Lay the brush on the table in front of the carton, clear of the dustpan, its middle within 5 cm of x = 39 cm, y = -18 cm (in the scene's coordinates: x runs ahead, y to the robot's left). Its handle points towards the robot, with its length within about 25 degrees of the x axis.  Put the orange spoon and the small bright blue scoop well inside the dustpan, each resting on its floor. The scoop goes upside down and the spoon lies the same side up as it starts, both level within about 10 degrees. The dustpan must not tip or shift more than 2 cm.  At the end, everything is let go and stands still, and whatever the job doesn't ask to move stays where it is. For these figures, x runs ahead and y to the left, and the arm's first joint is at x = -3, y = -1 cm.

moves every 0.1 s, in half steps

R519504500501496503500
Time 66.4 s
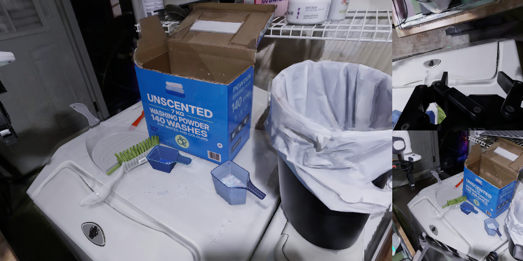C534 R385576356517595474435531570088e350472262

R538508500505490504500
R566512504508484507500
R590516503509478510500
R589514500509480510500
R593514500509478510500
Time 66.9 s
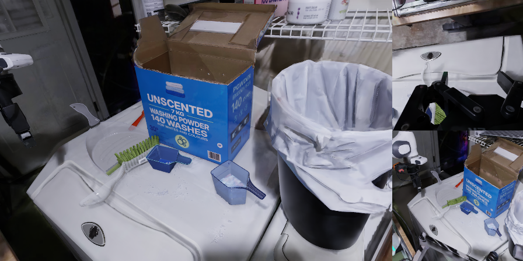C534 R396579356514597479428524565088e351472262

R596516503510476508500
R596516503510476508500
R600518504509474510500
R602520503509474510500
R598520504509474510500
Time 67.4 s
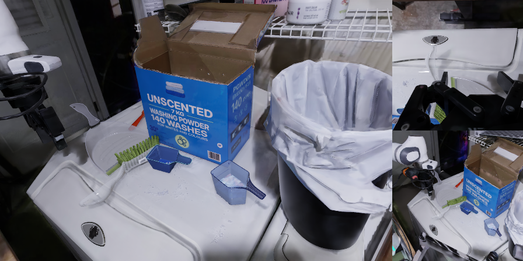C534 R412581356510599488418515555088e355470265

R600522504509474510500
R602524505509474510500
R599522506508474509500
R597520506508476509500
R590514509506478508500
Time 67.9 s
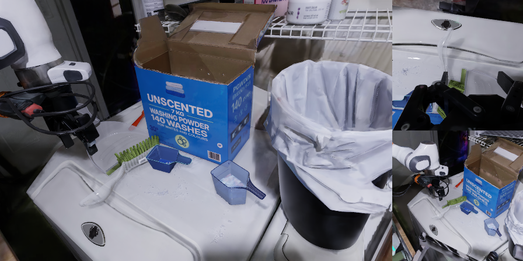C534 R427585356504600495410506544088e361467270

R581510511504480506500
R570508511503484503500
R559506512503486503500
R552506509503488503500
R545504509502490501500
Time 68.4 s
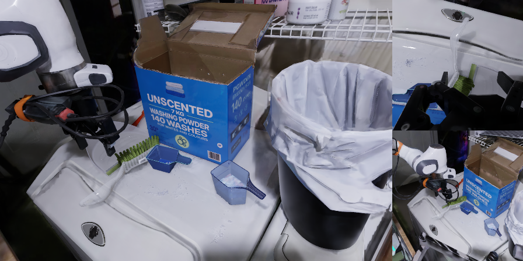C534 R435587356501600498407502537088e367466275

R544502508502492501500
R539502509502492501500
R540502507504492501500
R540502507504492501500
R535500508504494501500
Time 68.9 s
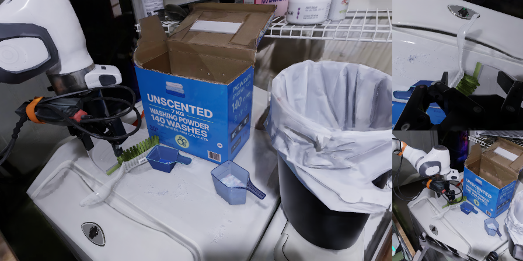C534 R439588356500600499406501533088e370465277

R529500508
R522498510
R518498508
R516498508
R516498508
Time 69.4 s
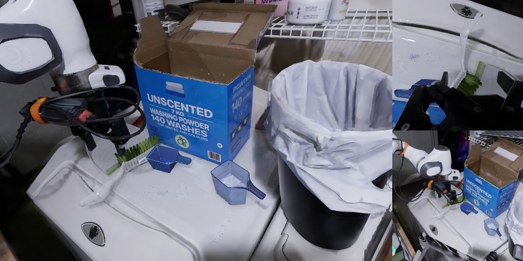C534 R441588357500600499405500532088e371465278

R515498507
R511500506
R505500504
hold
hold
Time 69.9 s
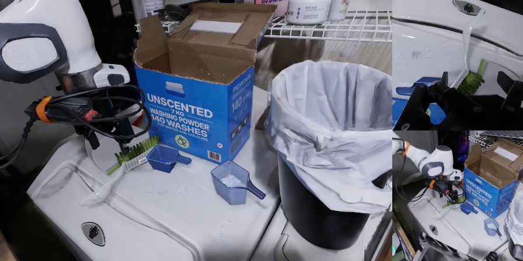C534 R443588357500600500405500532088e372465279

hold
hold
hold
R498514493500502500486
R497528484500502500486
R497554472500502500464
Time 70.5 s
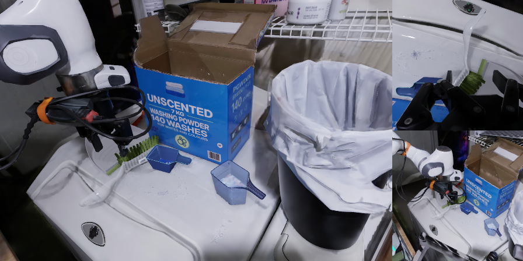C534 R443589357500600500405500532074e373465280

R495578460500502500475
R494588462498502499470
R494590468498500499479
R494576479498500499489
R496562486
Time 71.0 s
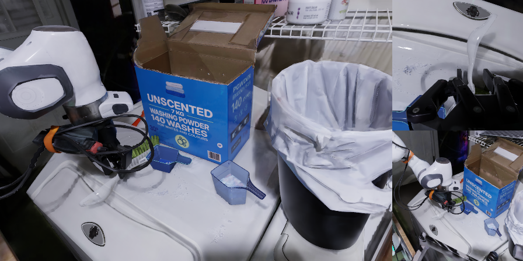C534 R442603353500600500406500533044e377465285

R497540490
R498522493
R498510493500498500460
R496504492500498500460
R496502492501498498460
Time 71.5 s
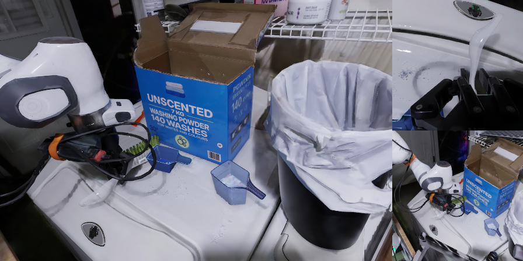C534 R443606352499600500406500533026e380465288

R496502494501500498468
R496502494500500500478
R496502494500500500489
R496500494500500500490
R496500494500500500490
R496500494
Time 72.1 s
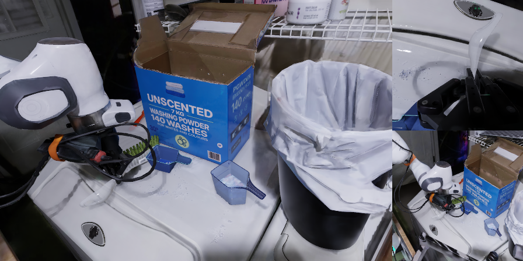C534 R443606352500600500406500533009e380465288

R496500494
R496500494
R497500497
R488478498
R482458498
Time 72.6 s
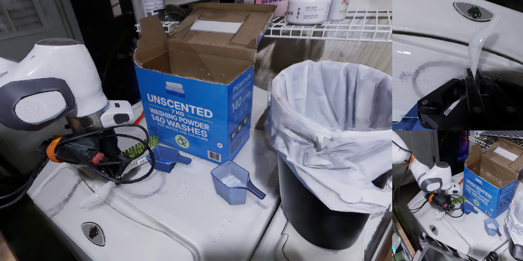C534 R442606351500600500406500533009e378465286

R476418496
R475382498
R496366480499506497490
R520362460499514497490
R547398442499522497490
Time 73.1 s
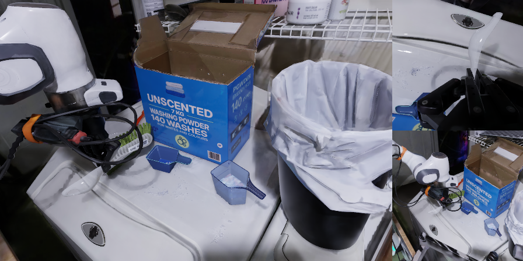C534 R440590348499600501406499535009e368466274

R564434429499528497490
R571464427496530499490
R573480428496530501490
R574486430496530501490
R575486435496530501490
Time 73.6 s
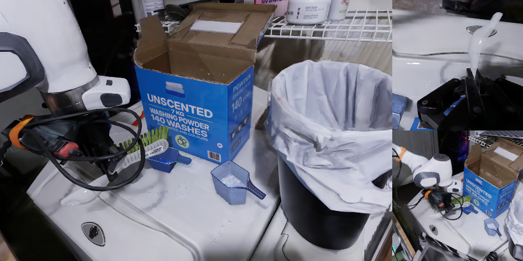C534 R451586334500600503413499550009e364467270

R577498440494528500490
R575508447494524500490
R570516456494522500490
R563516471494518500490
R554522483494512500490
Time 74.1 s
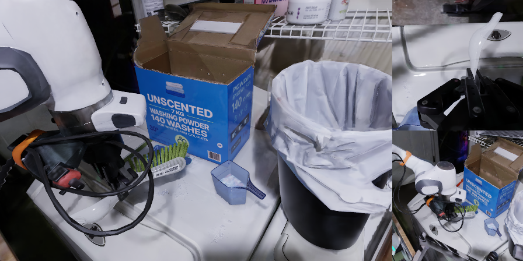C534 R459589324499600502420498560009e366466272

R547522493494508498490
R541522497494506498490
R539520498494504498490
R537516498
R537514498
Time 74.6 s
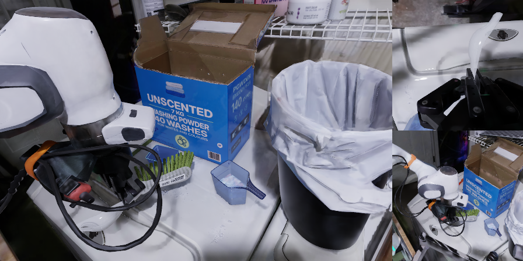C534 R461593323498600501421498561009e371466275

R537512498
R537512498
R534508499
R532504500
R529498501
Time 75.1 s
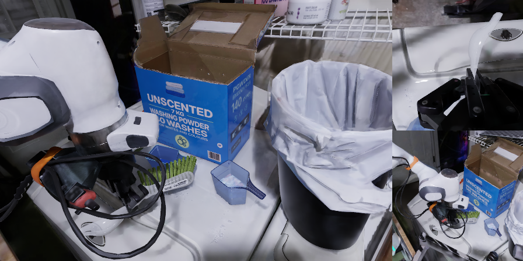C534 R462596322498600501422498562009e374465277

R529496501
R529494501
R529494501
R527496501
R519498500
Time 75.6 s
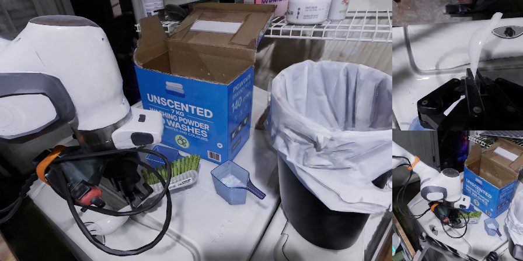C534 R465595322500600500422500562009e375465278

R510500501
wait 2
R496498501
R496498501
R496498501
R496498501
R496498501
R496498501
R496498501
R496498501
R496498499
R496498499
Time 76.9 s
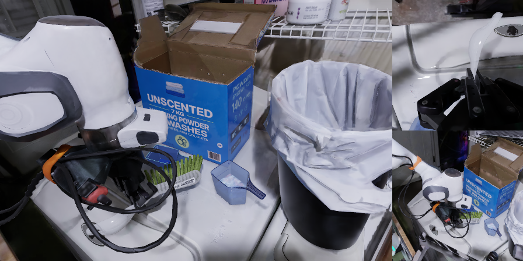C534 R466596322500600499421500562009e376465279

R496498499
R496498501
R496498501
R496500501
R496500501
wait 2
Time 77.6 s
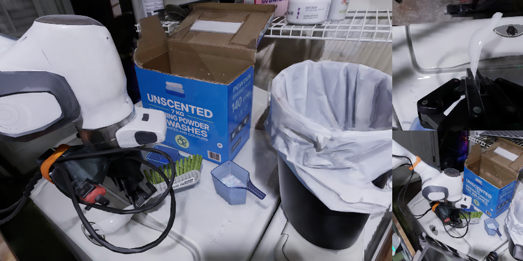C534 R466595322500600499422500562009e376465279

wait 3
R503520503
R508534507
R510538508
R516544514
R520544517
R520542522
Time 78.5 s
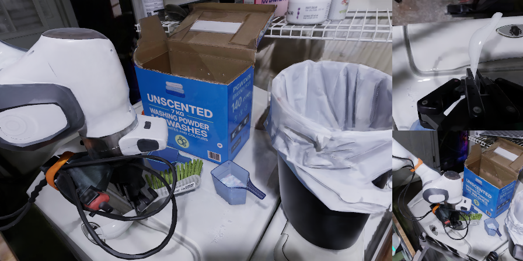C534 R466600322500600499422501562009e379465281

R519538524
R519534525
R521530526
R523528527
R525528527
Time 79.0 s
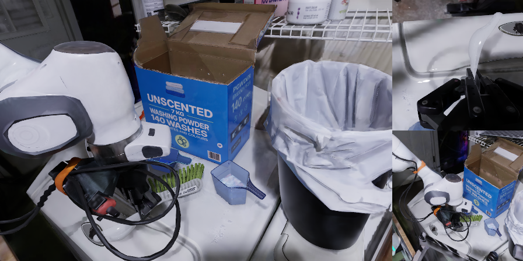C534 R466604324500600499422501562009e383465284

R523524525
R522520522
R519516519
R518512517
R518510517
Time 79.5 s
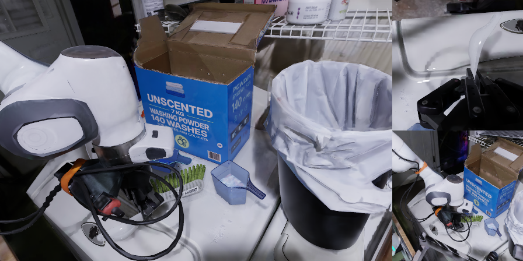C534 R467605325500600499422501562009e385465286

R518510517
R514510513
R512510508
R508506503
R503502497
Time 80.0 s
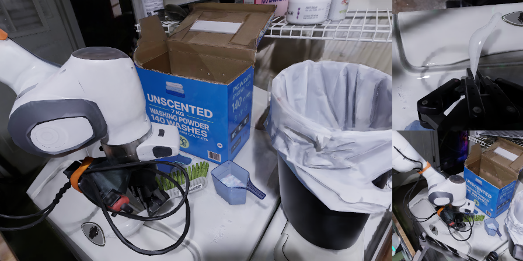C534 R469607327500600499422500562009e388466289

R499500496
R496500494
R496500494
R495500496
R495500496
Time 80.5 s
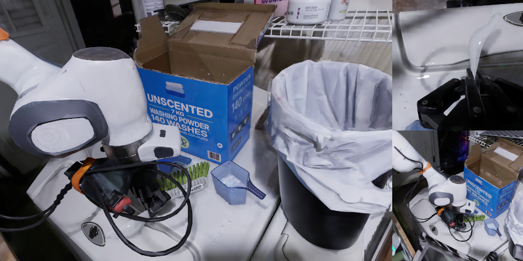C534 R470607327500600499422500562009e388466289

R494500498
R494500498
R494500498
R494500498
R494500498
R494500498
R494500498
R494500498
R494500498
R494500498
R494500498
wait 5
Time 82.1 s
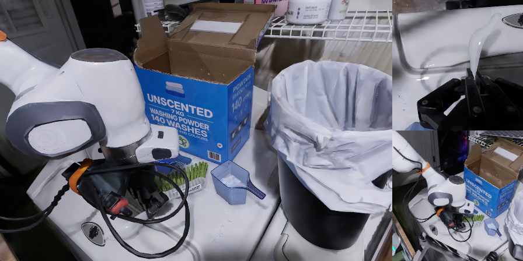C534 R469607326499600499422500562009e387466288

R504498501501500498522
R504498501501500498522
R504498501501500498522
R506496502501500498513
R508496503
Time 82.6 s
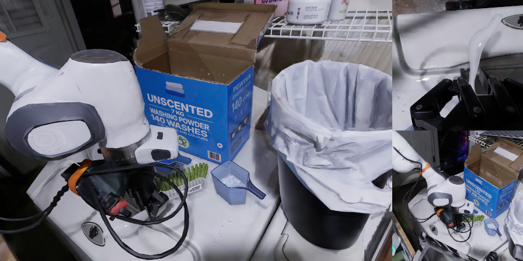C534 R468607326499600499422500562031e387466288

R508496503
R506496502
R504496501
R504498501
hold
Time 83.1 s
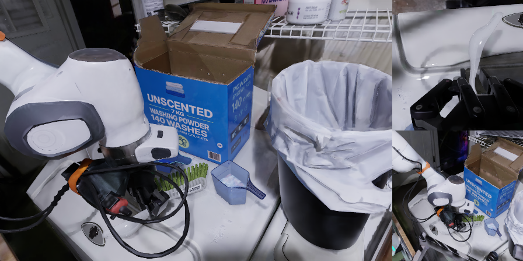C534 R469607327500600500422500562031e387466287

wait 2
R503476499499502502500
R503454499499506502500
R501416504501516504506
R497386508501526509506
R497388520502538513510
R497404533501546515505
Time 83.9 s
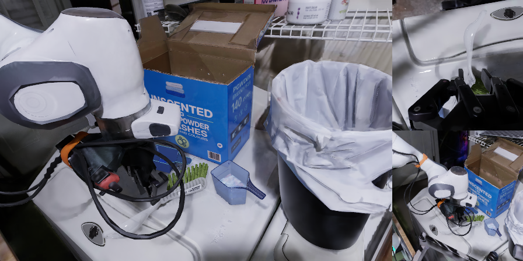C534 R471594328499600502427498569038e381465283

R495434545502552520509
R494460555501556522505
R497478558503556522508
R500488561501556523500
R503496565501556523507
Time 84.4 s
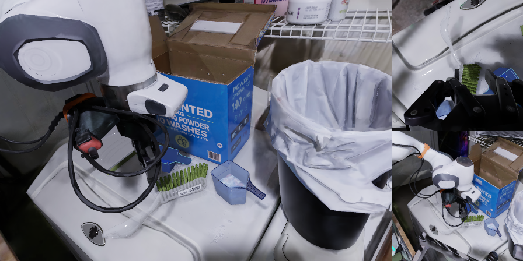C534 R471584337492599507456490589052e380465283

R505500567500558525500
R506504570502558526507
R506506570502556526500
R505508571502556526508
R505510571502556526500
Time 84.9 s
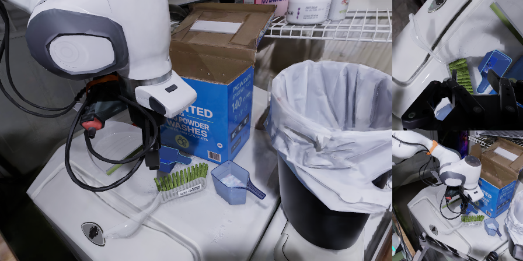C534 R472583347485598515490484598061e385466288

R503512573502556526507
R503514573502554524500
R500512557501540522500
R499512552500536519500
R500512549501532517500
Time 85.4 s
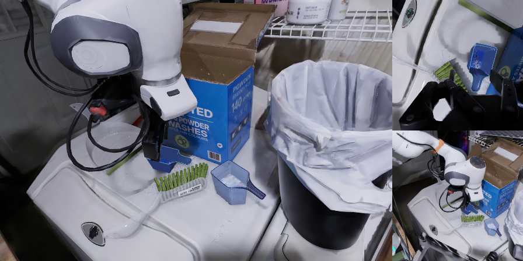C534 R474584355482596521518482597066e390466292

R498512548501530517500
R500512544501528515500
R498510537500520513500
R499510535500518513506
R500510536502518511506
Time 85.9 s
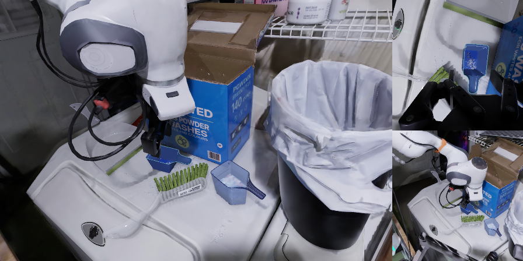C534 R474584359481595524531482593070e391467294

R500510538502520513500
R500512538502522513500
R499512534501516511500
R499512529499512508500
R498510525500508506500
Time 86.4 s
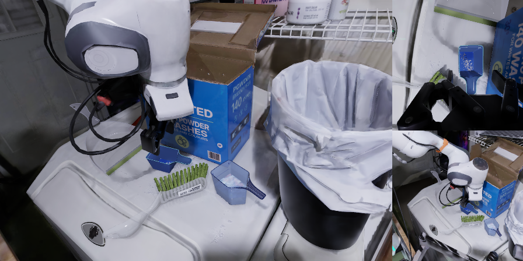C534 R474585362480594526539483591073e392467295

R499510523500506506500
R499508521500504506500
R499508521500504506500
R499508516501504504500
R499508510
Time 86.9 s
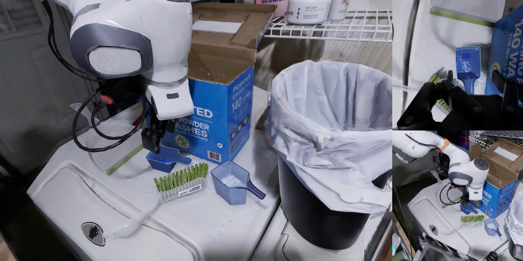C534 R474586364479594527541483590073e394468296

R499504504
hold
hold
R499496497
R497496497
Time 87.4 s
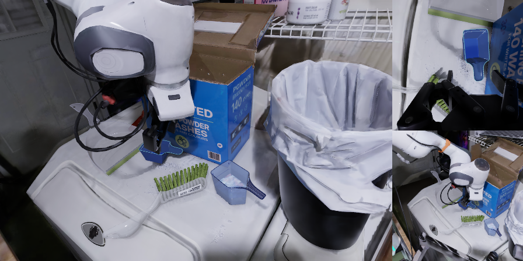C534 R474586365478594527542484589073e394468297

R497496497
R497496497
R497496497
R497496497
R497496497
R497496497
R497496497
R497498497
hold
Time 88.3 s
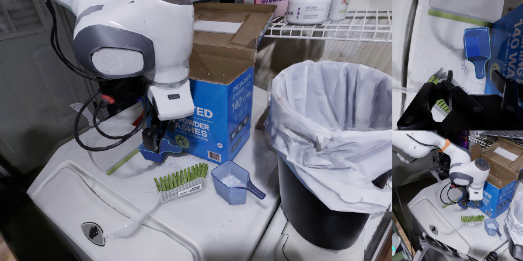C534 R474586365478594527542484589073e394468297

hold
hold
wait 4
R488512504503494505487
R477520511503488510487
R463536523508480515470
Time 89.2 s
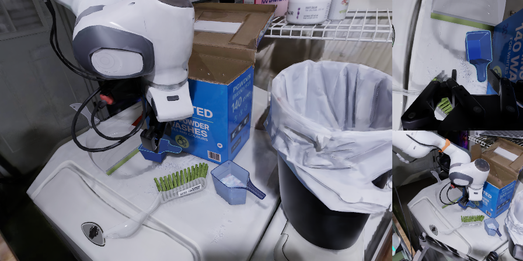C534 R472586365475593528540484590059e395468297

R457552532509476518480
R458566536509476516473
R464574536506480513483
R476572534506486508492
R481568530503490505500
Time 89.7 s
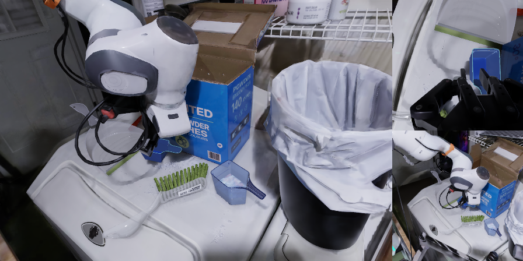C534 R463595369463589528532484593031e399470302

R491560527502494501500
R495556526
R503542522502496494500
R507532517502498494500
R510524514502498494500
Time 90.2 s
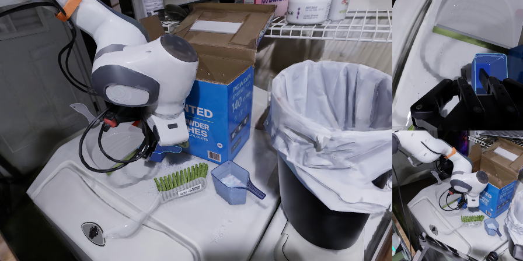C534 R460601371461588528531484594030e402472305

R511518510502498494500
R511518510502498494469
R511518510502498494469
R509518510500498494471
R506514506499498496482
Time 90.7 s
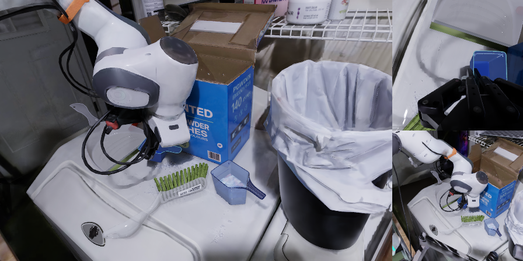C534 R461603372462588528530483594004e402472305

R503508505501498498492
R501504503
R502504501
R502504501
R503504499
R503504499
R503504499
R503504499
R497488495503494499497
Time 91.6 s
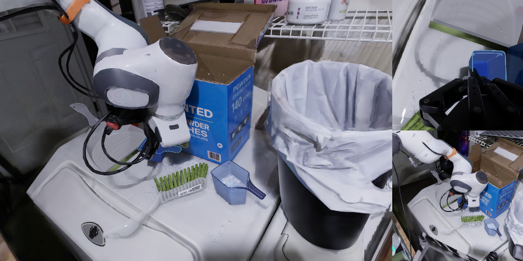C534 R461603373463588528529482594002e402472306

R493474489506488496497
R486454485513478492497
R480436478519470487497
R475430475524464485497
R471430473529460484497
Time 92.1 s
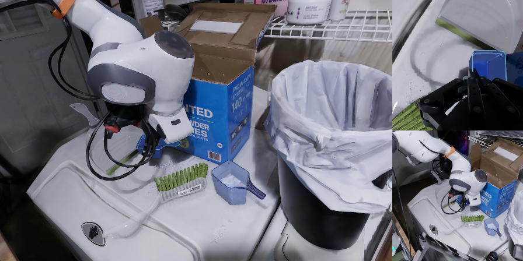C534 R461599372464588530512472595002e400471304

R469438475530458485497
R470448477530458485497
R472456478530458487497
R474460478530456487497
R475464481530456487497
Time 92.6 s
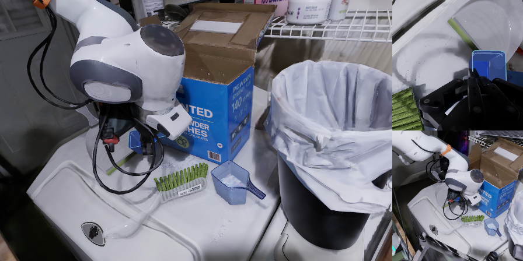C534 R458595371465587535486458590002e396469299

R475464481530456487497
R474464483530456487497
R474464483530456487497
R475464485530456487497
R475464485532456488497
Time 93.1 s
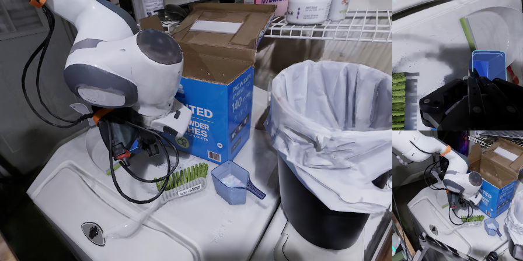C534 R457594370464584540455447572002e395468298

R475464485532454488497
R475466485532454488497
R477466486532454488497
R477466488532456488497
R479468488532456488497
